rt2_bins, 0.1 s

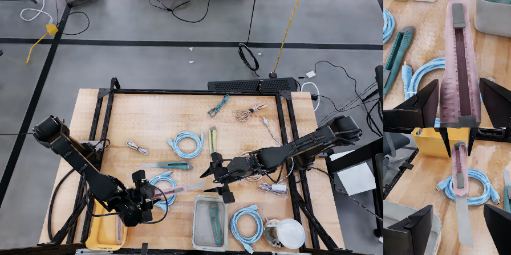R -131 -43 173, -22 82 -53, 97 26 0, 47. L -165 138 117, 21 -63 -75, -96 -27 -4, 35. Camera -295 4 1033, 41 1 -91, 2 -100 0

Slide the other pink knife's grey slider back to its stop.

0 127 131 126 128 128 128 101 128 128 128 127 128 128 255
